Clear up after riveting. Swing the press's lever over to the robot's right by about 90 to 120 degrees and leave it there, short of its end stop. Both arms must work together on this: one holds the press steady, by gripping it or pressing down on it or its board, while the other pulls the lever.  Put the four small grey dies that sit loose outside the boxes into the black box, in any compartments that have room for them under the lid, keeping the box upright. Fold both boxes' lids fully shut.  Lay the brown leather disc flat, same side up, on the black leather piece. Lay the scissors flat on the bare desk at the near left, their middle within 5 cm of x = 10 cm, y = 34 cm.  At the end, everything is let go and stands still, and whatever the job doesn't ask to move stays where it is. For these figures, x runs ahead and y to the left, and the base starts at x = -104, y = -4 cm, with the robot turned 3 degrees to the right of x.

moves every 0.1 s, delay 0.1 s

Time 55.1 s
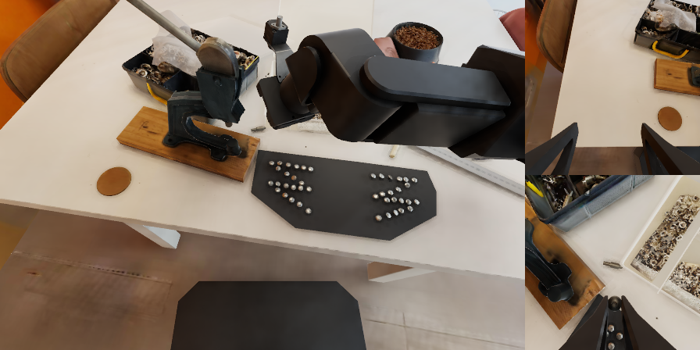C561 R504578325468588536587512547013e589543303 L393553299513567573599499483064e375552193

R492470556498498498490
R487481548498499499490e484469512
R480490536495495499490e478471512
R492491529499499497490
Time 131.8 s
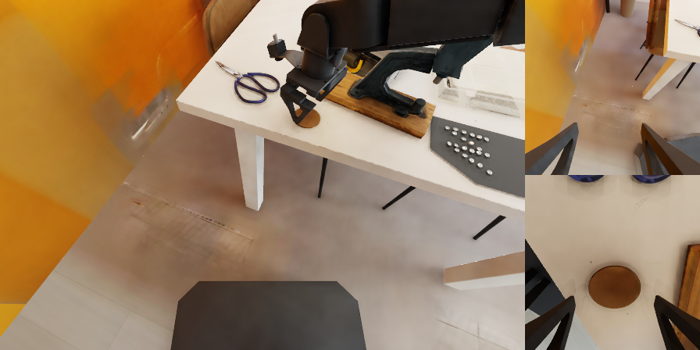C560 R522588342500600501563499577080e584504310 L392550299512567573599499484064e375549192

R503512500
R502512499
R501513498
R502513499
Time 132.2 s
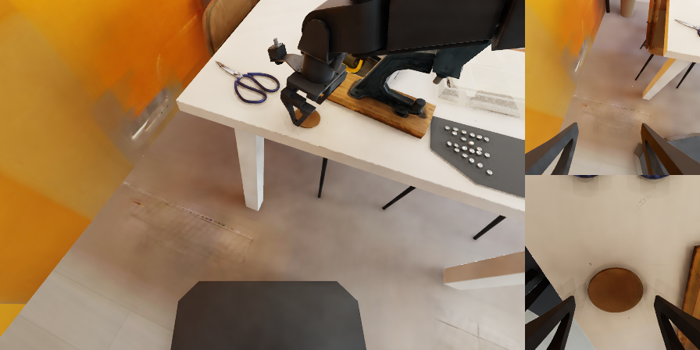C560 R522590341499600501563500577080e584504310 L392550299512567573599499484064e375549192

R502513500
R503512500500500499495
R503511500500500499495
R502509500500500500491e503512500
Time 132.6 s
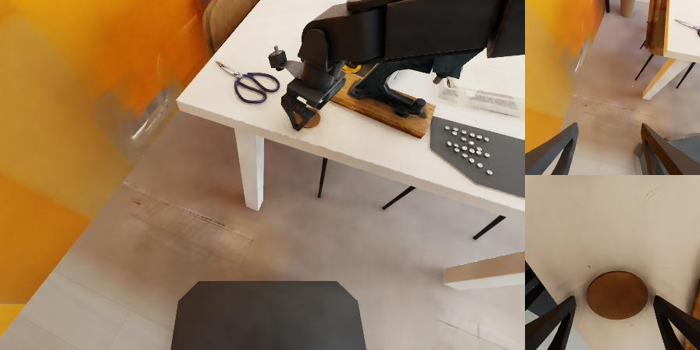C560 R522593340499600500563500577077e584506310 L392550299512567573599499484064e375549192

R502509500500500500494e504512500
R503509500499501500491
R504509500499501499494
R503509499499501499490
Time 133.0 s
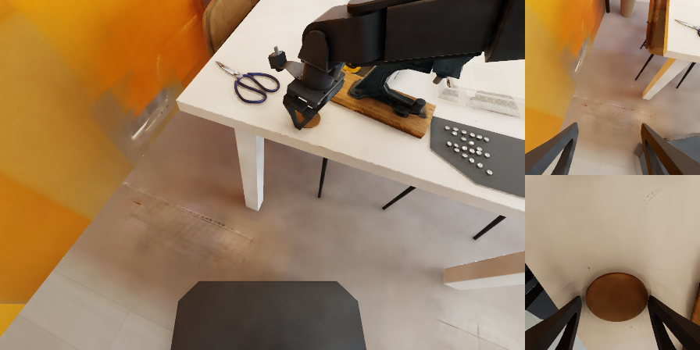C560 R522593341499600501563500578066e585508310 L392550299512567573599499484064e375549192

R502508499499501500492
R502508498499500500486
R502508498499501499487
R501504500499501499460
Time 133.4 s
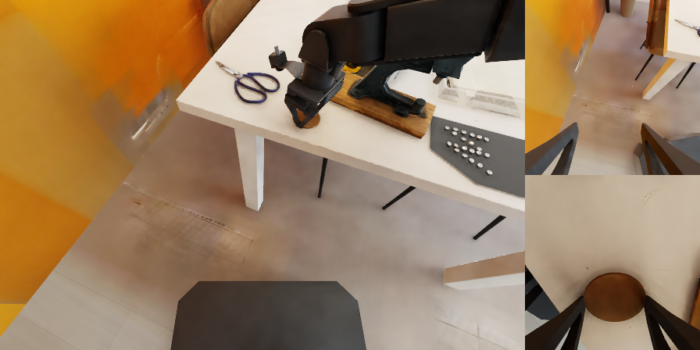C560 R522593341499600501563500578059e585508310 L392550299512567573599499484064e375549192

R499500501499500499460
R499493501500500500460
R499487503
R498478502
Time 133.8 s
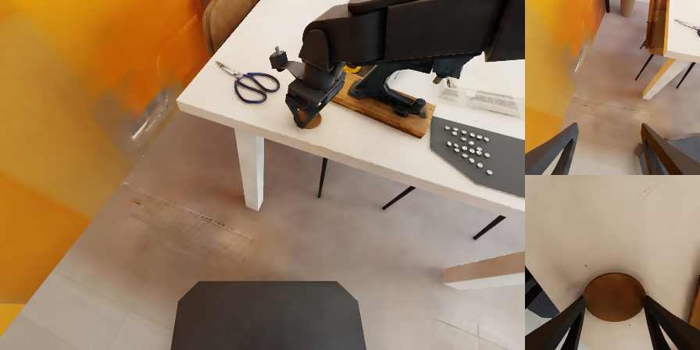C560 R523593341500600500563500578059e585507310 L392550299512567573599499484064e375549192

R497469503
R496478503
R496492501
R498500498
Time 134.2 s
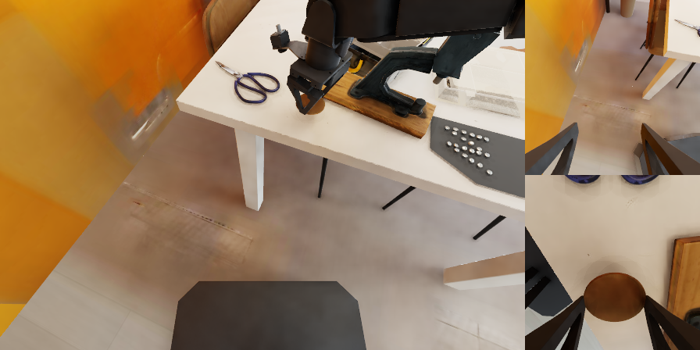C560 R523584342500600501563499577059e586502309 L392550299512567573599499484064e375549192

R498501498
R498501499
R499501499
R499501499
hold
R499501499
R498501499
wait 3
R504501493
R509501486
R518501477
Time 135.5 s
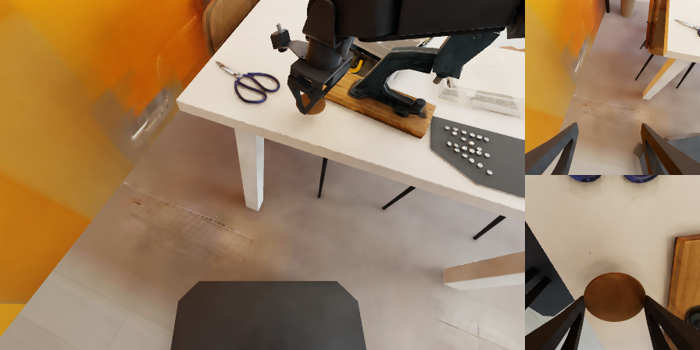C560 R524584341500600501564499577059e588502308 L392550299512567573599499484064e375549192

R522499472
R515500479
R518499483
R524497484
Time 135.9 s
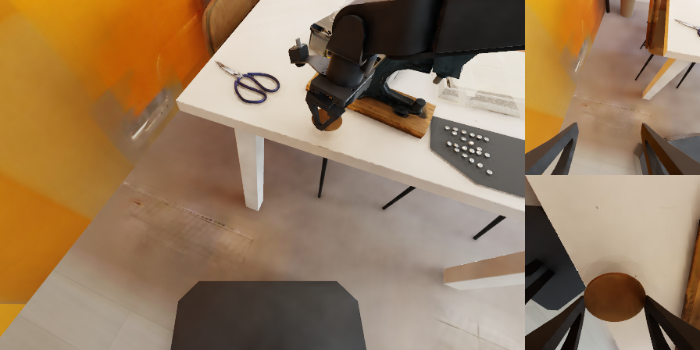C560 R531584331499600499564502577059e597502304 L392550299512567573599499484064e375549192

R532496478
R522498487
R521498489
R527497491
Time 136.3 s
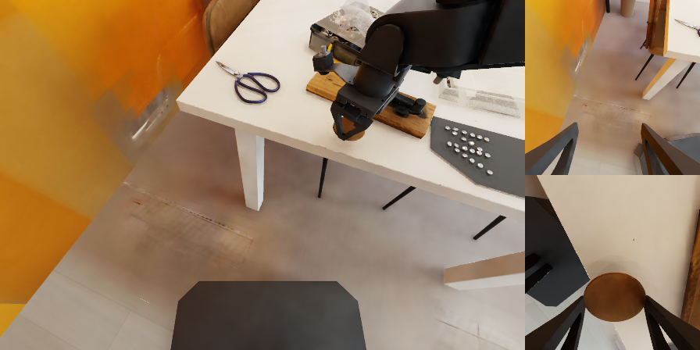C560 R540584325499600499564502577059e606501298 L392550299512567573599499484064e375549192

R538497489
R526498494
R523498493
R527498491
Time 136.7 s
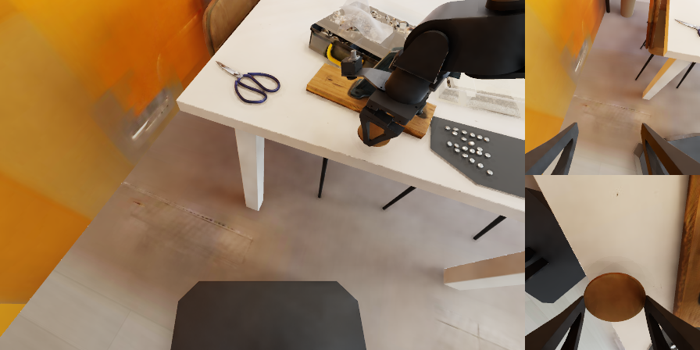C560 R551583322499600499564501577059e616500290 L392550299512567573599499484064e375549192

R538497489e531504469
R527499493e521506478
R521498494
R525500490
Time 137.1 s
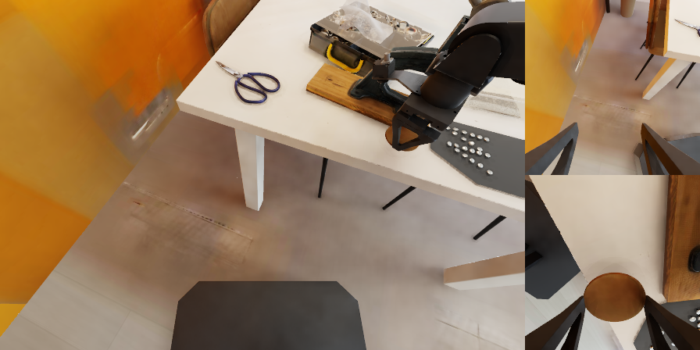C560 R563582318499600500564500576059e625500280 L392550299512567573599499484064e375549192

R536499489
R527500493
R524498495
R528497493
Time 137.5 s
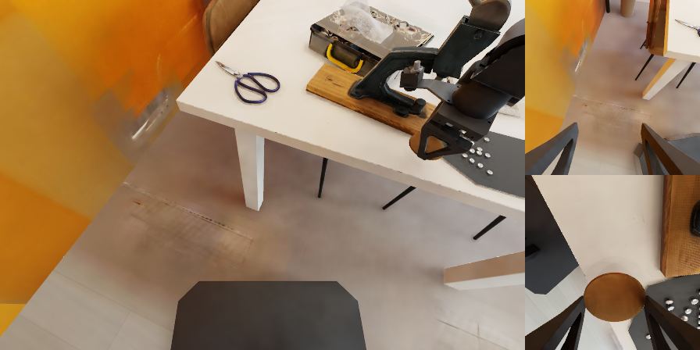C560 R573582314498600499564502577059e632501270 L392550299512567573599499484064e375549192

R539498490e520506463
R528499495501503499490e514506475
R524499497
R529500494
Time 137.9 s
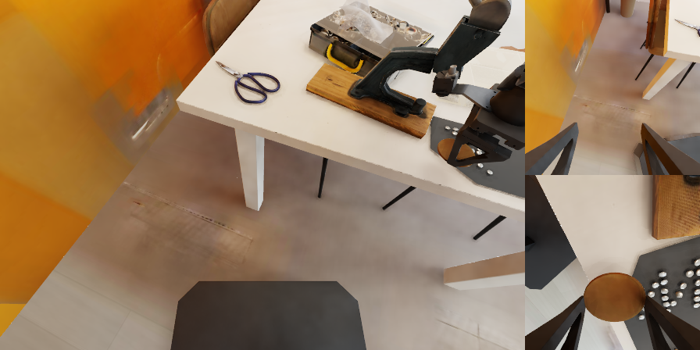C560 R584581310498600500563501578059e638502259 L392550299512567573599499484064e375549192

R541499493501503498490
R530499497501503498490
R528497501
R533498499
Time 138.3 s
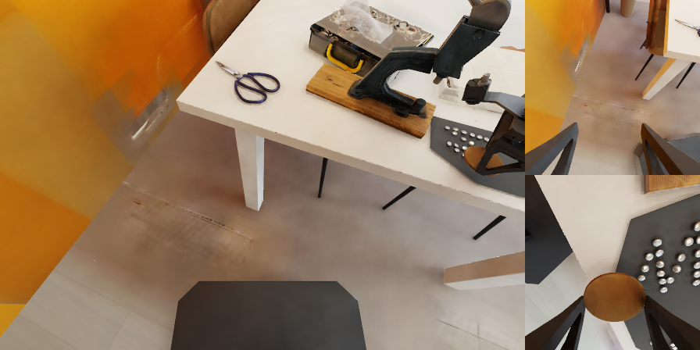C560 R594581306498600499563502578059e641503250 L392550299512567573599499484064e375549192

R544498498501504499490
R532499500501504499490
R530499506501503498490
R534499509
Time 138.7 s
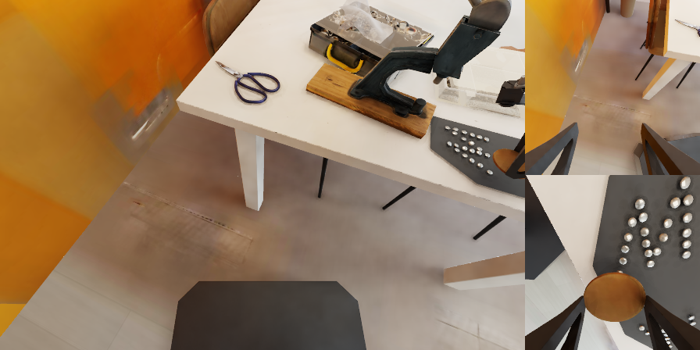C560 R606581304498600499563502578059e643504242 L392550299512567573599499484064e375549192

R542498512501503498490
R533499509501504498490
R525507508502504498490
R518513507
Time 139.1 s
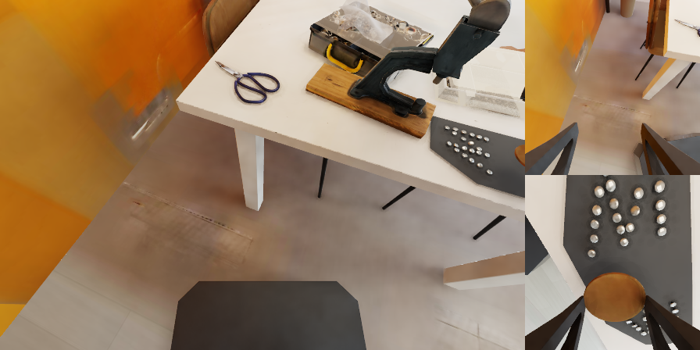C560 R616581308499600500563501577059e643504241 L392550299512567573599499484064e375549192

R518516503
R516516501
R512511501
R507510502
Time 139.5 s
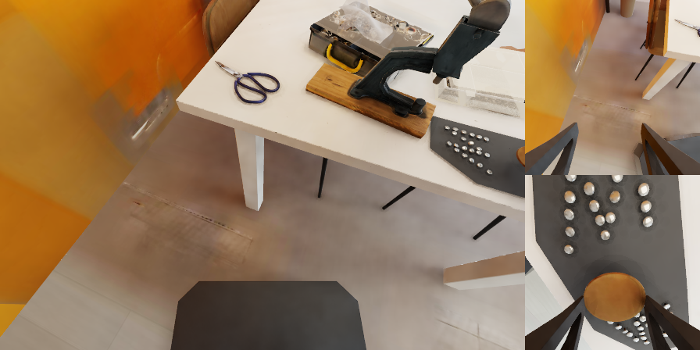C560 R621585309498600502565500576059e643504242 L392550299512567573599499484064e375549192

R503510502
R502512500
R503509500
R504508500
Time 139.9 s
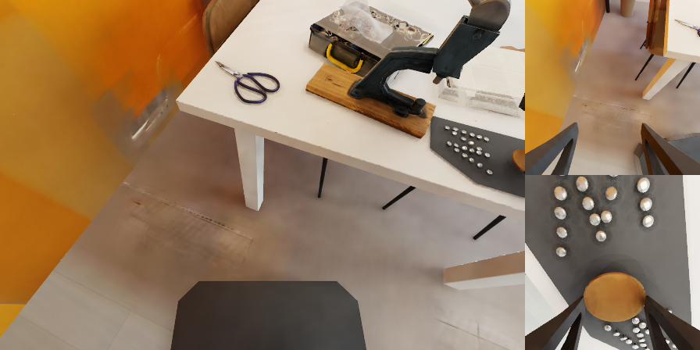C560 R622587309498600502564500576059e643505243 L392550299512567573599499484064e375549192

R503509501
R503508501
R503507500
R503506501e500505503
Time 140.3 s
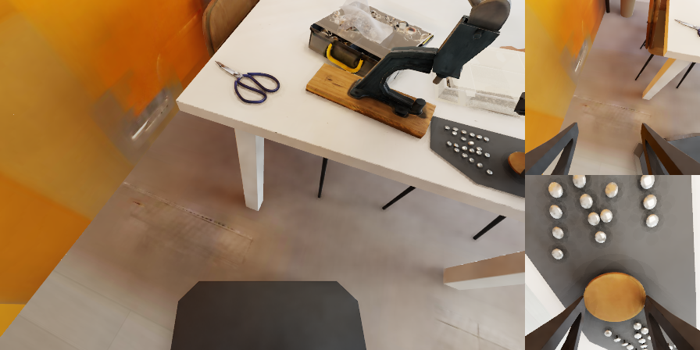C560 R622589309498600501564500576059e643505244 L392550299512567573599499484064e375549192

R503505500e500505502
R502502502
R503499503
R503499503
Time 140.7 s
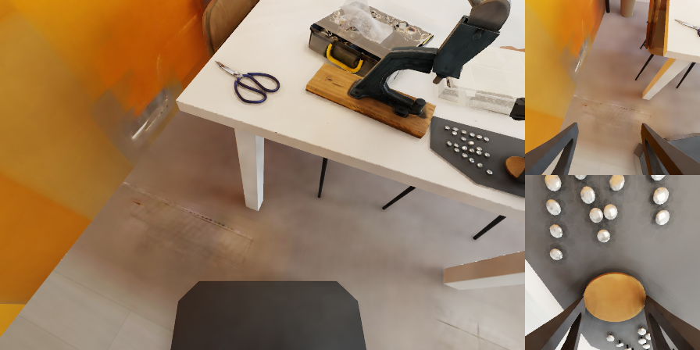C560 R622591308499600500564501576059e643506244 L392550299512567573599499484064e375549192

R503500503
R503500503
R503499503
R503499503
R503499504
R503499504
R503499503
R503499503
R503500503
R503500503500500499516
R503499503500500499516
R503499504501500499514
R502499504
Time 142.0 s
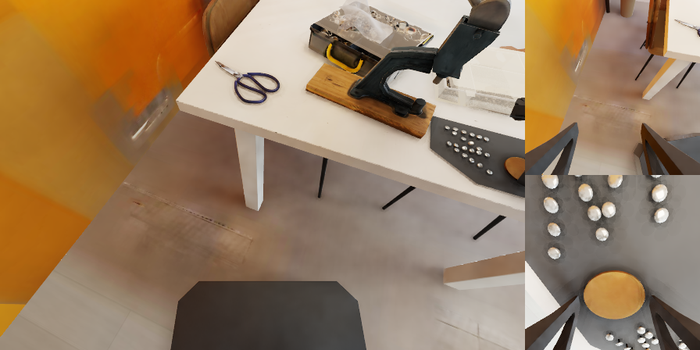C560 R622591308499600499565501576072e643506244 L392550299512567573599499484064e375549192

R502499503
R503499503
R503500503
R503500503
R503499503
R503499503
R503499503
R503499503
R502500503
R502500503
R503499503
R503499503
R503499504
R503500503
R503500503
R503499503
R502491504 L508501502500502500500
R501484504 L516502504501504500500
R498471507 L529503506501507500500
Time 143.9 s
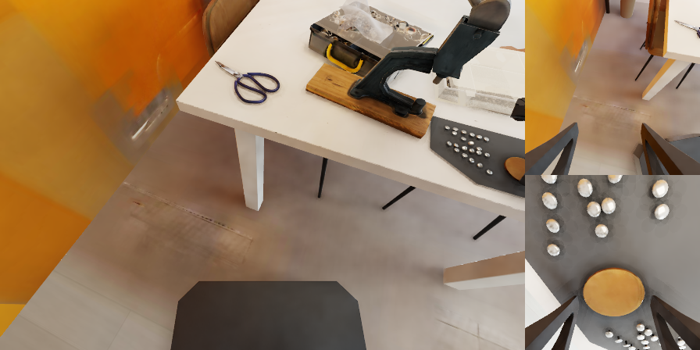C560 R623590308501600499564501577073e643506244 L393551299513567573599499484064e375549193

R497463506 L538501508502509500500
R497475505503500501500 L527498505502507501500
R490482506508499501500 L527499504501507501500
R484481506511499500500 L533501507502507500500e492489514
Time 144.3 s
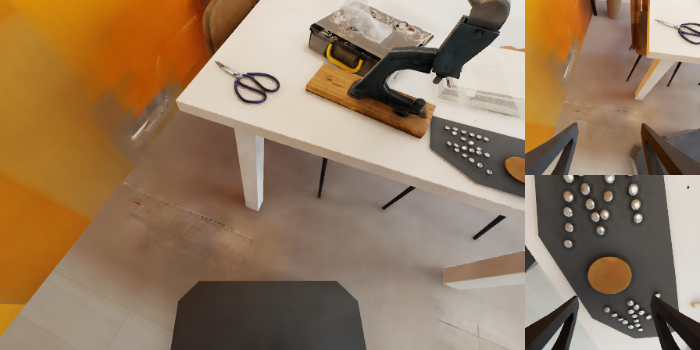C560 R622580310500600501565499576073e644505240 L403552301519566572597498476064e373547196

R479475507513497500500 L542501508502510501500
R485482506509497500500 L528500504502508502500
R484484505509498500500 L527499504502507502500
R483480508511499500500 L532501507502507500500
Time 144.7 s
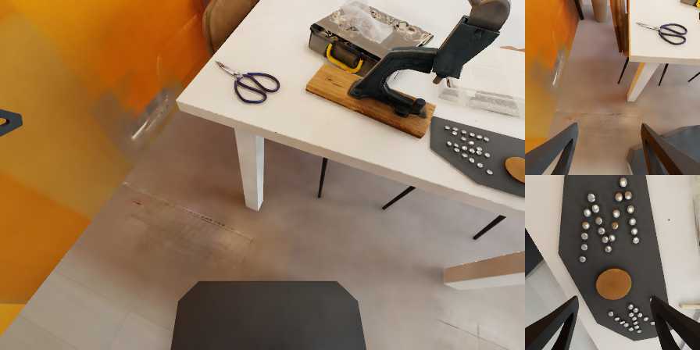C560 R615573312499599514564490576073e644504236 L414553304526565572595498468064e370542202

R477475508513497500500 L541501506502511502500
R484483506510497499500 L527500503502507502500
R483484504509497500500 L527501503502507501500e494488521
R482480507511499500500 L533501506502508500500e494483530
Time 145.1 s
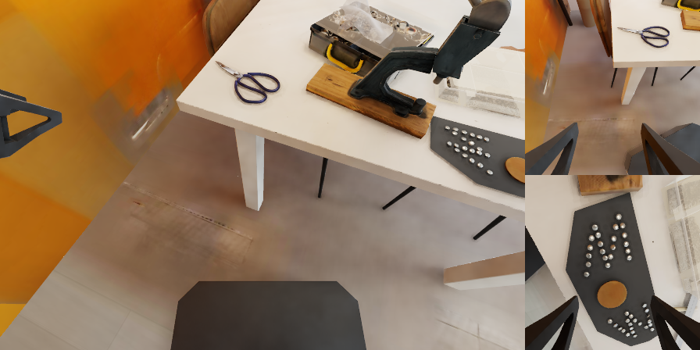C560 R608567314498596527563480575073e645504233 L426554307533563570591498459064e366536210

R477474509514498499500 L539501506502510502500
R484483505509498499500 L526499502502507502500
R483484503508497500495 L526502501502507501500
R482480507511499500495 L532503505502507500500
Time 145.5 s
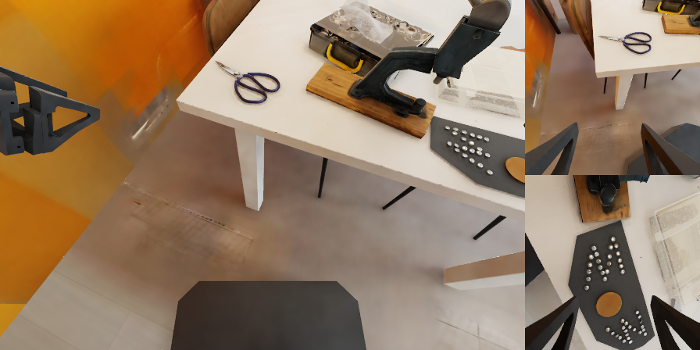C560 R602560316497592540563471572072e645504232 L437555310539562569587500451064e365532222

R477475508514498500500 L542500507502509498500
R482483504509497499500 L531499504503507497500
R483484504509497499500 L528499504503507498500
R481479509512498499500 L530502506502507500500
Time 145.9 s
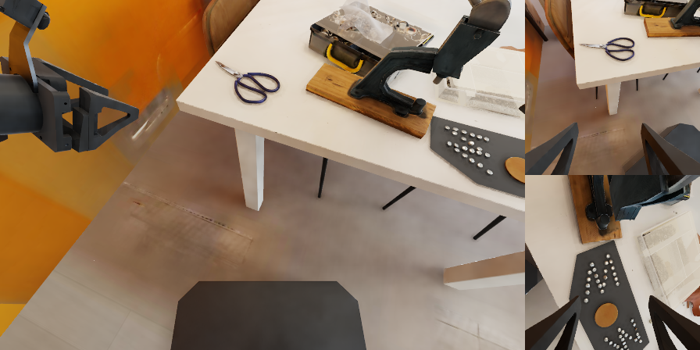C560 R596553318496585552563462567068e645504231 L449557312545560566582501443064e369544234

R475475508513497500500 L542500509503509497500e523541538
R479483506509496499500 L527501507502506498500
R480484506509496499500 L524501510501505498500
R479481510512498500500 L527503513501506500500
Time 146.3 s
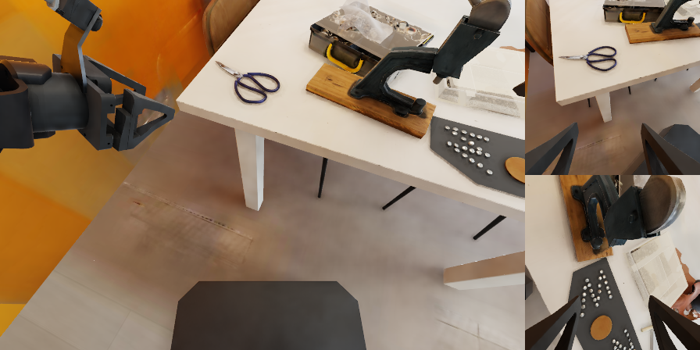C560 R589547321496577563563453562068e644504233 L461557314553558562576501435064e375555244

R473478511513497499500 L538501515503508498500
R479485506508496499500 L524501510502505499500
R480486507508496499495 L522502511501505499500
R480483512512499500495 L527502514502506500500e523516525
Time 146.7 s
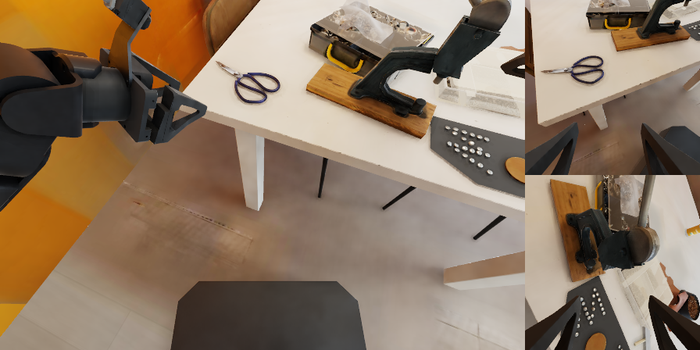C560 R582540324495568573563445555067e644503238 L473558317559556558569502428064e382562254

R472482513513497499500e495502526 L537502517502507499500e530520532
R477490506507496499500e497503519 L525501512501505498500
R480494507506497500500 L521502514501504500500
R480487513511498500500 L525504517501506500500
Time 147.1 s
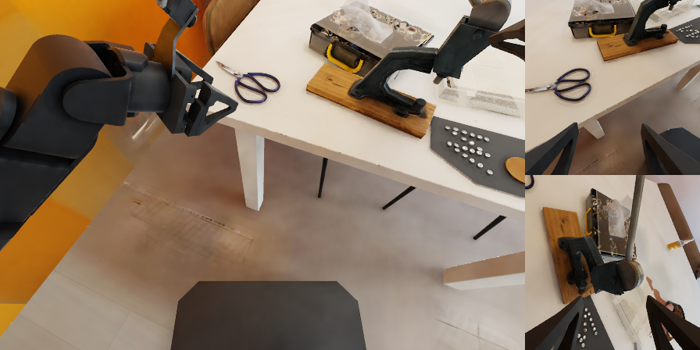C560 R575534329494556583562437547064e642503246 L484560321564555554563503422064e390567263

R472488514512496500500 L536502519502508499500
R478497507506497499500 L523502515501504499500
R480499508505497499500 L521502515501504500505
R479493514510498500500 L526503517502506500505
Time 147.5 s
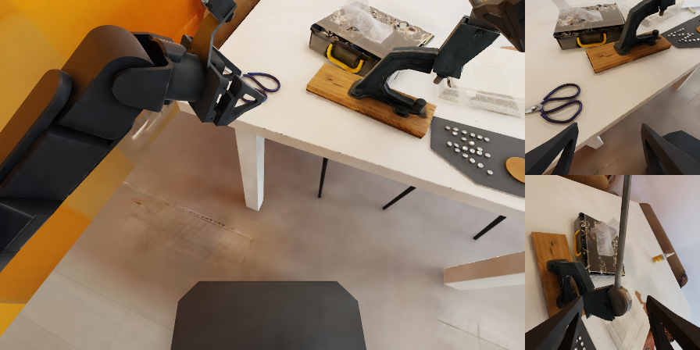C560 R568528334493543590562431537064e639502255 L494561326569553549555504417065e398568271

R473494517510497500500 L535501521502507499500
R481500512505498499500 L523502515501504500500
R484499514506499499495 L521503516501504500500
R483493519510500500495e487510527 L527504518502506500500
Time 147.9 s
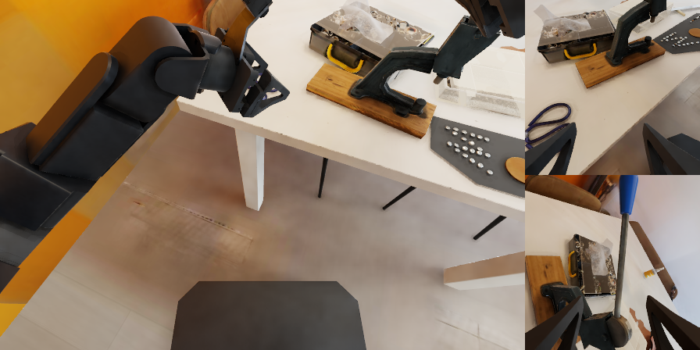C560 R560524338490530595561427530063e635503265 L504562331574551543547505412068e405569279

R477496522509499500500e483512533 L535503522502507500500
R483497516507499500500 L524501515501504500500
R486494516508500500500 L521504516501503501500e521499514
R483492519511500500500 L526505517502506501500
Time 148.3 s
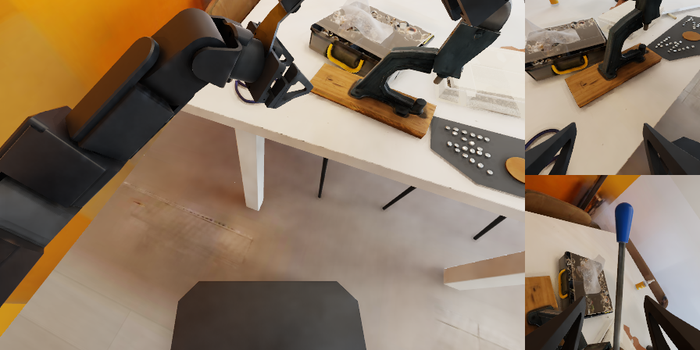C560 R553521344489517598561424520059e630506275 L515563337578550538539507408068e413567286

R476495523510499500500 L536502521501507499500
R483500516505499499500 L523500516501504500500
R490501513504500499500 L520503517501503501500
R491497513506500500500 L526506517502506501500
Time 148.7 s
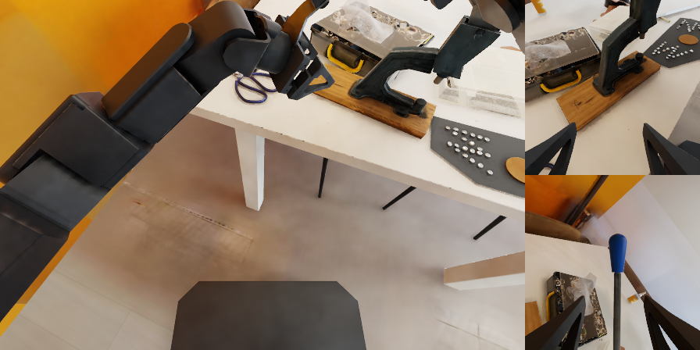C560 R546517350488505599562422511059e624508283 L525564342582548531531509405068e422566292

R488499514506500499500 L533504520501506501500
R489501511504500499500 L525501515501504501500
R492502509503500500500 L517503514501503501500
R494501508503500499500 L515504513501503501500
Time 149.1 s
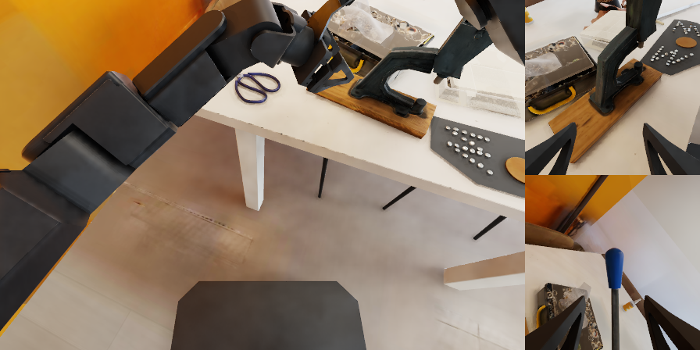C560 R543515353488497599562422505059e621509286 L535565347584548525523510403068e430562298

R493502507502500499500 L516503513501502501500
R494501506502500499500 L516500509501503501500
R495502505 L509501506
R497503504501500499500 L507500507
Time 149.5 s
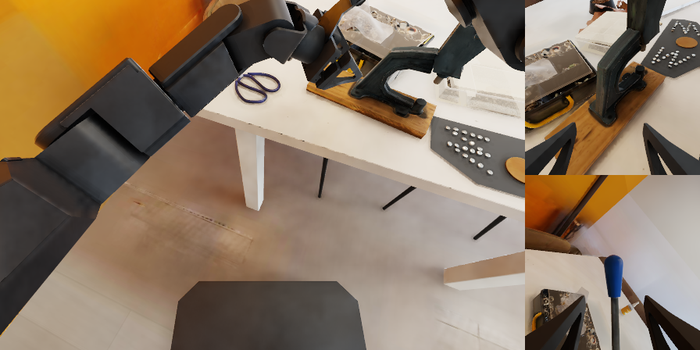C560 R541514355488494599562422503059e619509288 L540566350585548522519511402068e435559301

R497503504 L508500505502501500500
R496503504501500499500 L510499505
R495503504 L510499505501502501500
R496503503 L507499505
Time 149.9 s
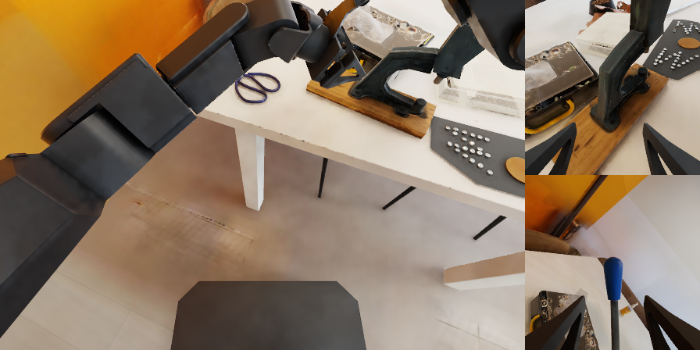C560 R541514355488493599562422502059e619509289 L543567351586547521517511402068e437558302

R497504503 L507498505
R498503502e498506502 L507499504501501500500
R498503502 L506499503
R498501502 L503499503
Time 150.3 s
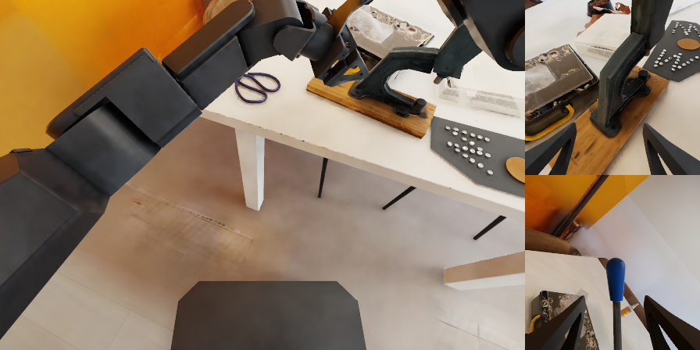C560 R540515356487493599562421503059e618510289 L545567352586547519516511402068e439557303

R499499502 L502499502
R498499502 L502498501
R498499502 L502498501
R498499502 L502498501
R498499502 L502498501
R499499502 L502498501
R499500502 L502498501
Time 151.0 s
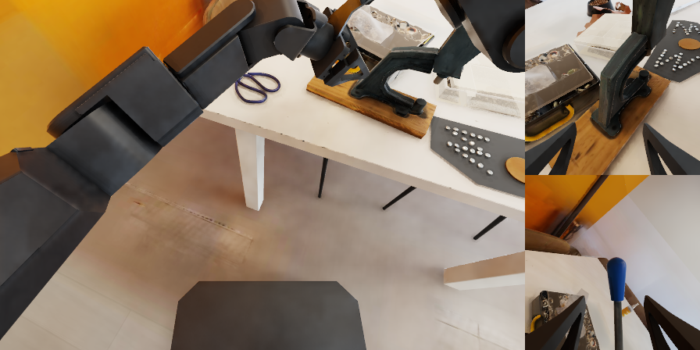C560 R540515356487493599562421502059e618511289 L545567353586547520516512402068e439557303

L502499501
hold
hold
hold
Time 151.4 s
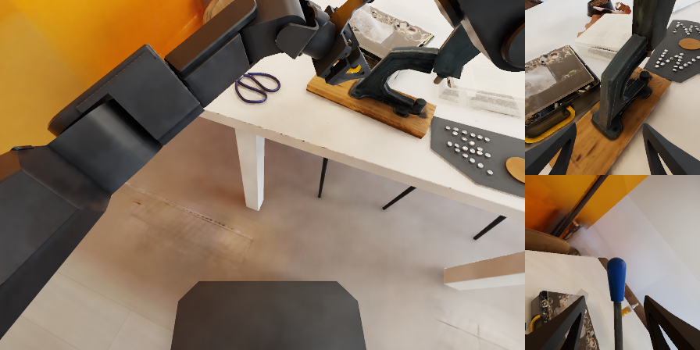C560 R540515356488493599562421502059e618511289 L545566353586547520516512402068e440556304

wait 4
R499498508501500501495 L510505502
R499496517501500501495 L519510503
R500496525501501502495 L528515503
R502496529501501502495 L530518505
R501496525500501501495 L524516506
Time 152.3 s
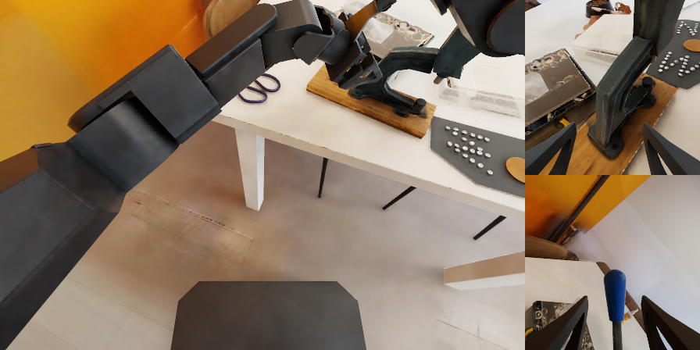C560 R539513363486489598563422500052e616511291 L554570354586546520515513402068e447556305

R503497521499502501495 L518514506
R502496513 L510509505
R502496508 L505507504
R501498504500501501495e500503501 L501503502500500501494
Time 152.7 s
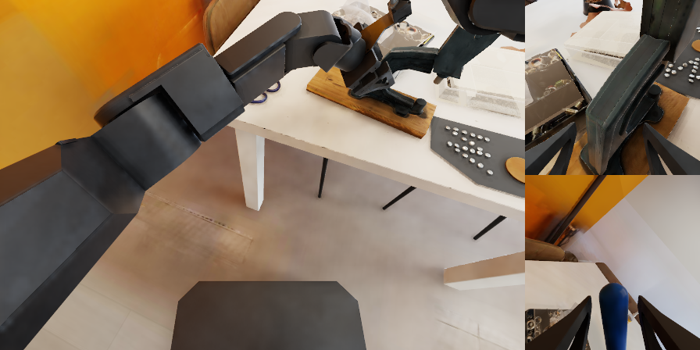C560 R539513370487490599563423500047e614511293 L561574356586547520516513402068e454555306

R501499502500501501495e500504500 L500502501500500501494
R500500500500500501495 L500500501500500500488
R501502500500500500495 L500500500500500500488
R501500500500500500495 L499500500500500500488
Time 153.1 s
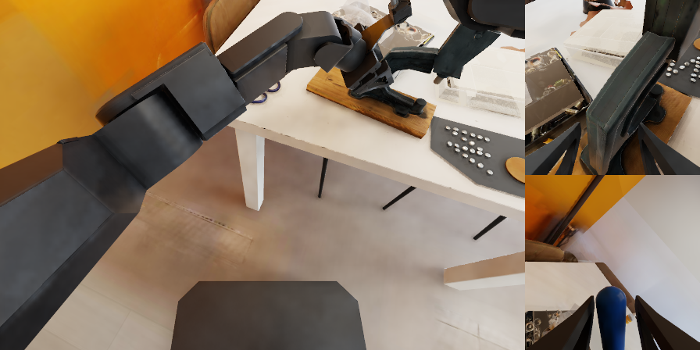C560 R539512370488489599564423500040e614512294 L561575356586547520515513402055e455554306

R501500500500500500495 L499500500500500500488
R501500500500500500495 L500500500500500500488
R501500500500500500495 L499500501500499500488
R502500500500500500495 L499500501500499500494
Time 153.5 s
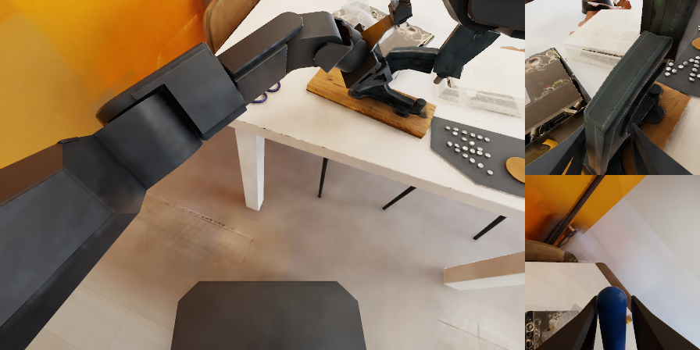C560 R539512370487489599564423500032e614512294 L561575356586548519515513402043e455554306

R502500500500501500495 L499499501500500500494
R502500500500501500495 L500500501500500500494
R502499500500500500495 L499500501500499500504
R503498500500500500495
